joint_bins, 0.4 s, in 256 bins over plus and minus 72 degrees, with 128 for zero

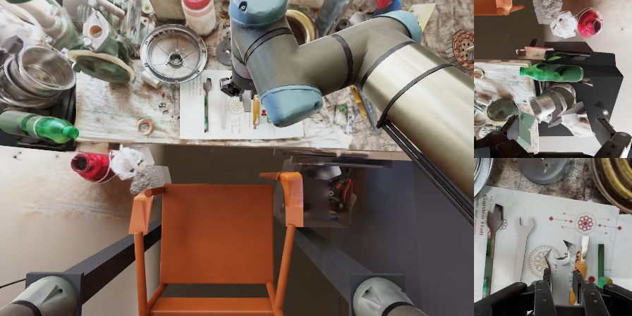R joints 112 -55 80 -116 -90 196, 593 -87 81, 0 0 -100, 13 -99 0, 28. L joints 73 -126 113 -103 -82 -14, 371 538 410, 46 1 -89, 1 100 2, 87. Camera 374 -61 625, 8 0 -100, 0 -100 0

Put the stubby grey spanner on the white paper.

129 134 132 118 128 138 0 128 128 128 128 128 128 255
